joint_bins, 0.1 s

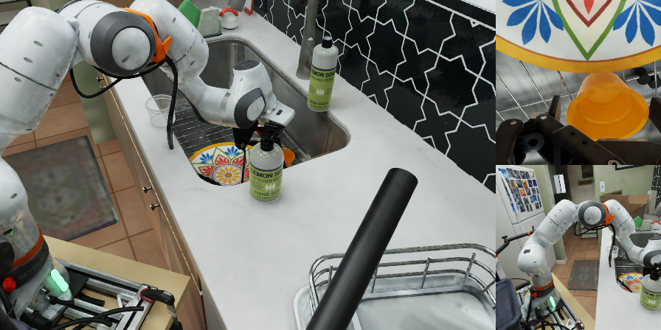R joints -24 48 -8 -97 -13 160 49, 389 615 67, 28 13 -95, -41 91 0, 88. Camera 592 -307 884, -24 71 -67, 95 32 0

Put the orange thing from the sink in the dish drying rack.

128 128 128 128 128 128 128 255
